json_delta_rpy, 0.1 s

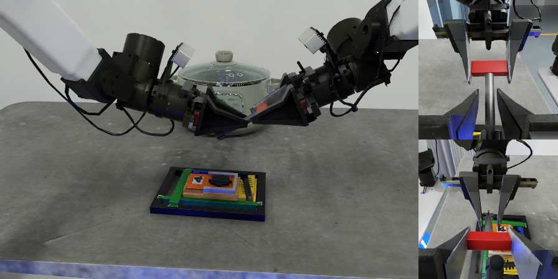R 277 -61 169, -3 90 -43, 100 2 -2, 46. L 279 -33 156, 2 -97 -25, -100 -2 0, 21. Camera -338 -46 368, 93 9 -37, 10 -99 0

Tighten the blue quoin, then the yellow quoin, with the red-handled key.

{"right": {"grip": 0.40}, "left": {"position": {"x": -1.1, "y": 2.5, "z": 0.3}, "rotation": {"roll": 0.0, "pitch": 0.3, "yaw": -0.3}}}
